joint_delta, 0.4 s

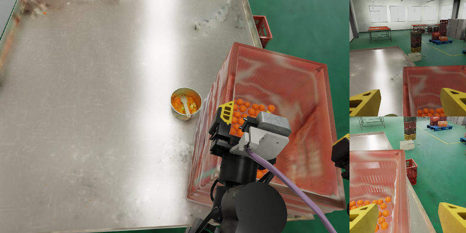R joints -18 72 120 -61 1 -1, 276 -261 544, 92 -31 -22, -31 -95 2, 60. L joints -30 82 128 -43 -11 -1, 312 26 617, 94 -32 6, -32 -95 3, 59. Camera 147 199 941, 43 -11 -89, -4 -99 10

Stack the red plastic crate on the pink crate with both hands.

R498480495503472505501 L498504476479486496501
